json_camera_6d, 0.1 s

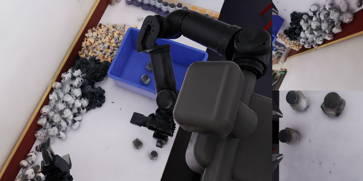R 123 207 1121, 16 41 90, 37 -87 33, 67. L -275 188 883, -19 -63 76, -37 -67 -65, 105. Camera 1195, 0 -36 -93
{"right": {"position": [0.123, 0.207, 1.121], "rotation": [-0.913, -0.283, 0.294, 0.375, -0.866, 0.332], "gripper": 0.067}, "left": {"position": [-0.275, 0.188, 0.883], "rotation": [-0.909, 0.405, 0.101, -0.369, -0.667, -0.647], "gripper": 0.105}}

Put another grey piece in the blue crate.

{"right": {"position": [0.122, 0.210, 1.130], "rotation": [-0.914, -0.281, 0.293, 0.373, -0.865, 0.335], "gripper": 0.068}, "left": {"position": [-0.274, 0.188, 0.883], "rotation": [-0.909, 0.404, 0.102, -0.369, -0.668, -0.646], "gripper": 0.105}}
